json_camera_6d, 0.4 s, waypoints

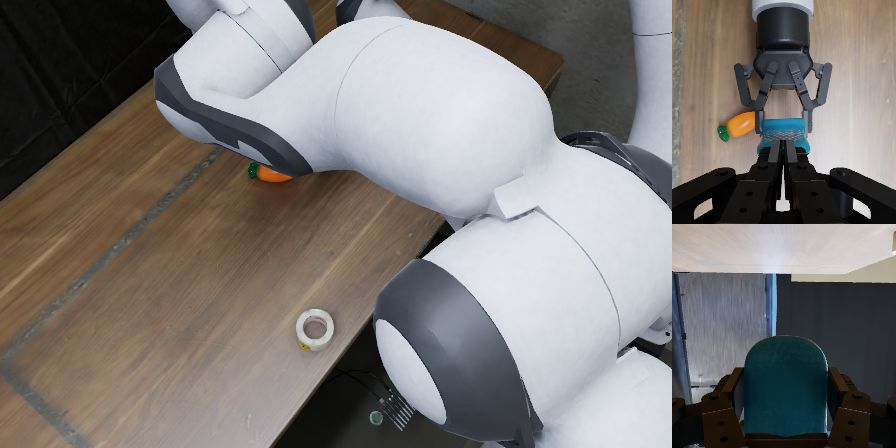R -67 -121 1047, -58 74 -35, 82 50 -28, 50. L -86 -191 874, 20 23 95, 81 51 -29, 3. Camera 986, 0 -52 -86
{"right": {"position": [-0.067, -0.121, 1.047], "rotation": [0.034, 0.448, 0.893, 0.815, 0.505, -0.284], "gripper": 0.050}, "left": {"position": [-0.086, -0.191, 0.874], "rotation": [0.550, -0.830, 0.090, 0.811, 0.506, -0.294], "gripper": 0.003}}

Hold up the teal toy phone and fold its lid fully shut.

{"right": {"position": [-0.079, -0.115, 1.041], "rotation": [0.001, 0.520, 0.854, 0.808, 0.503, -0.308], "gripper": 0.009}, "left": {"position": [-0.084, -0.208, 0.881], "rotation": [0.551, -0.830, 0.093, 0.810, 0.503, -0.302], "gripper": 0.003}}
